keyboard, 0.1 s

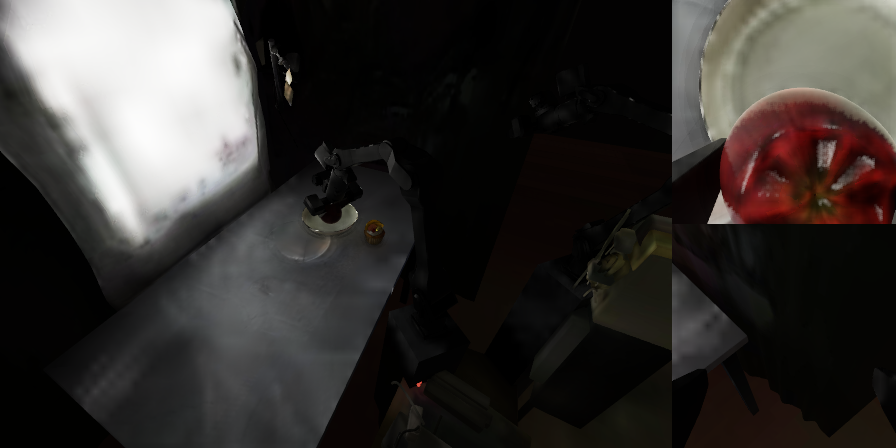R 584 351 913, -24 63 73, 95 0 32, 86. L -20 563 786, -20 93 31, 83 0 56, 72. Camera 645, 0 62 79, 100 0 0

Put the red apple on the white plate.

L> a1 f8 w15 e1 x4
